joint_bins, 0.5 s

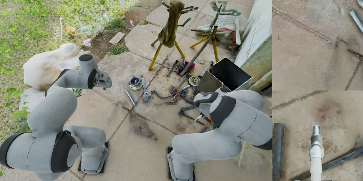R joints -3 -10 -28 -164 -3 146 -113, 286 -457 141, -11 13 -99, 76 64 0, 10. L joints -1 -38 0 -158 -1 120 44, 333 299 324, 1 -1 -100, 2 -100 1, 78. Camera -196 8 1134, 55 3 -83, 8 -100 1

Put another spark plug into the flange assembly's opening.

151 132 152 133 134 136 137 10 128 128 128 128 128 128 128 255
